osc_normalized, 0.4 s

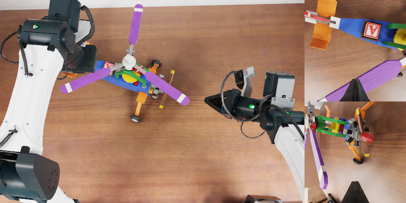R 301 -140 173, 42 76 -49, 0 -54 -84, 0. L 390 197 231, 27 -3 -96, -13 -99 0, 0. Camera 24 20 904, 36 0 -93, -3 -100 -1

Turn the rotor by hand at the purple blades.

[0.000, 0.000, 0.000, 0.000, 0.000, 0.000, 1.00, 0.000, 0.005, -0.004, 0.000, 0.004, 0.001, 1.00]
